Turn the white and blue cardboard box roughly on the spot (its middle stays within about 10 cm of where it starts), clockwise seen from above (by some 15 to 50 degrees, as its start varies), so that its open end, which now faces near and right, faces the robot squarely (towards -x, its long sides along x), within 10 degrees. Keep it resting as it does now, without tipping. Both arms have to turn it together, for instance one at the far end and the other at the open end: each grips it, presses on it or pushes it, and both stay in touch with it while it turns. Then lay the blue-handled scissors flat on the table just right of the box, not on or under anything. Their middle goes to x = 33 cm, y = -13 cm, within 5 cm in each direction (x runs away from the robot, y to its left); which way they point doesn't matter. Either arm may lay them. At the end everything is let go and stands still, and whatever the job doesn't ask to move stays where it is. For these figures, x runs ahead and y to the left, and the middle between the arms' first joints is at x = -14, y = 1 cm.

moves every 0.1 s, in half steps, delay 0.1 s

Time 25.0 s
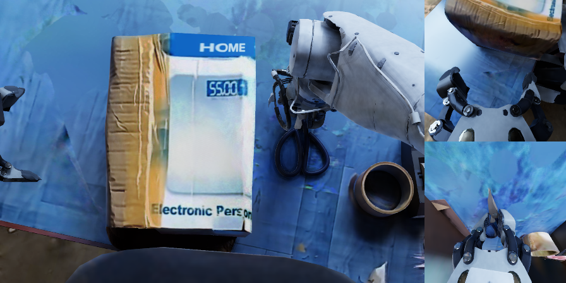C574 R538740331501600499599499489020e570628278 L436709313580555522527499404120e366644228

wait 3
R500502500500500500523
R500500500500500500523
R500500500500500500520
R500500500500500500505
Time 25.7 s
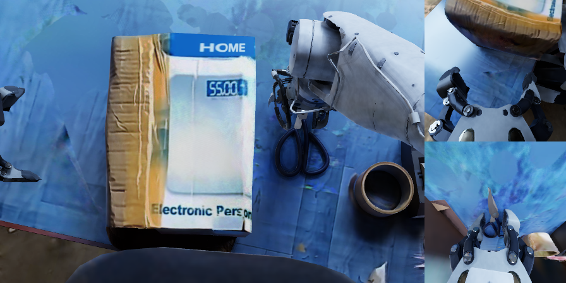C574 R538740331501600499599499489039e570629278 L436709313580555522527499404120e366644228

hold
hold
hold
R502474500500500500540
R504448499500500500540
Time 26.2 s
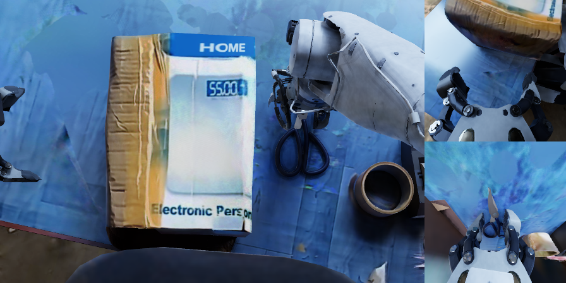C574 R538739331501600499599499489048e571627278 L436709313580555522527499404120e366644228

R516412502500502500540
R524392501500502500540
R535398503502502500535
R543416502502500500521e547456472
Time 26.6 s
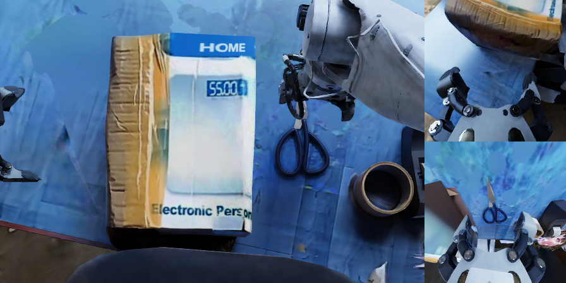C574 R541723331501600499599499489106e574617275 L436709313580555522527499404120e366644228

R528456500500500500507e536482483
R506484501
hold
hold
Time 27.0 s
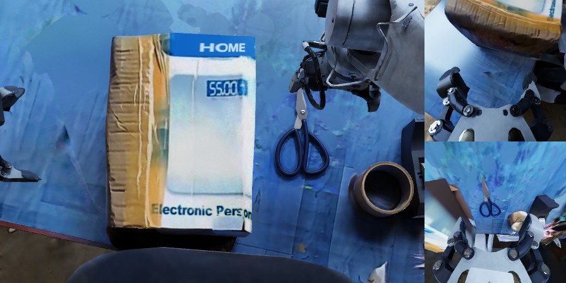C574 R545715331501600499599499490119e579613272 L436709313580555522527499404120e366644228

hold
hold
hold
hold
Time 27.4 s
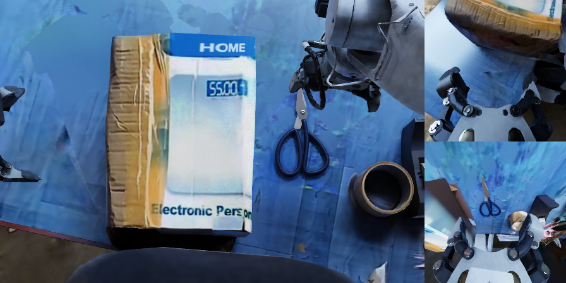C574 R545715331501600499599499489119e579613272 L436709313580555522527499404120e366644228

hold
hold
hold
hold
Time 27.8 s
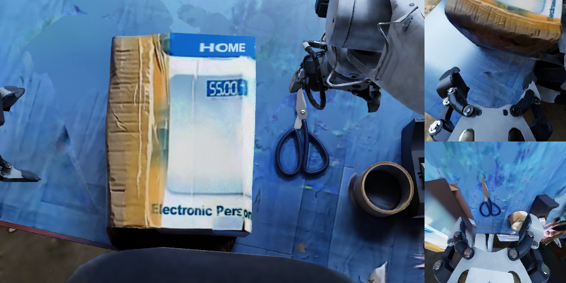C574 R545715331501600499599499489119e580613272 L436709313580555522527499404120e366644228

hold
hold
hold
hold
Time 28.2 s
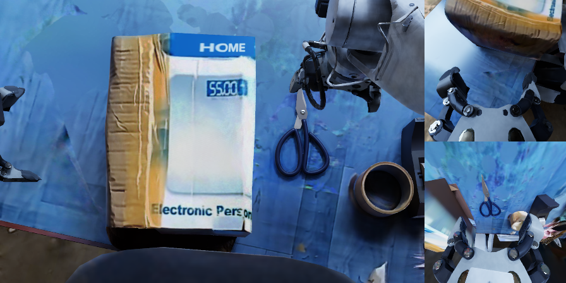C574 R545715331501600499599499489119e580613272 L436709313580555522527499404120e366644228

done
